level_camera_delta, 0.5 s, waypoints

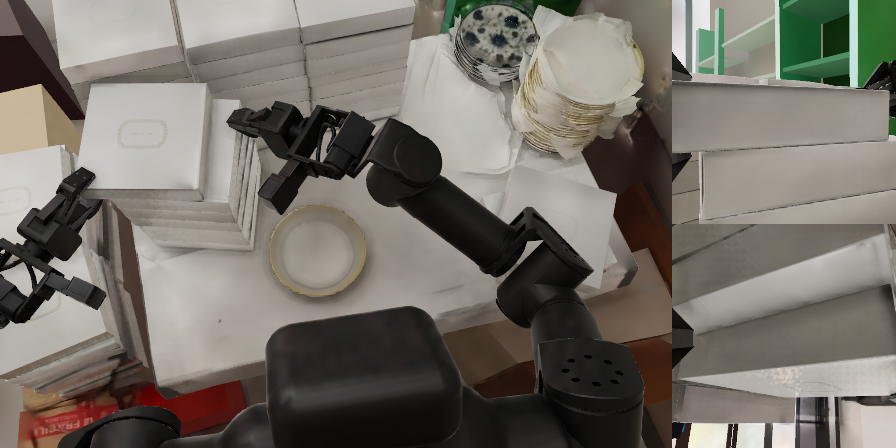R -160 811 503, -83 34 43, -30 -94 16, 0. L -389 819 390, 48 0 88, 0 100 0, 43. Camera 1103, 0 93 37, 100 0 0

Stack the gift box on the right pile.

R518498494500500500515 L500490498500500499479
